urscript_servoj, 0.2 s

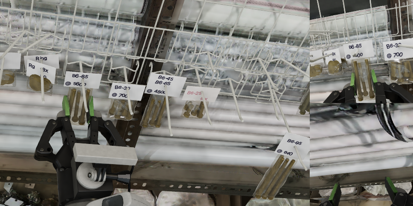R joints -6 -70 -43 -172 -13 157 -32, 352 -542 679, 82 2 -57, 1 -100 -2, 88. L joints -4 -75 -52 -162 77 152 -123, 331 68 819, 97 8 22, 9 -100 -1, 32. Camera -273 186 1454, 68 -26 -69, -12 -96 25
servoj([-0.1056, -1.2202, -0.7556, -3.0088, -0.2330, 2.7376, -0.5501]) # right
rq_move(0) # right
servoj([-0.0620, -1.3146, -0.8992, -2.8257, 1.3416, 2.6602, -2.1405]) # left
rq_move(163) # left

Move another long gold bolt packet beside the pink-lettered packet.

servoj([-0.2380, -1.3527, -0.9007, -2.8756, 1.1980, 2.5468, -1.9964]) # left
rq_move(255) # left
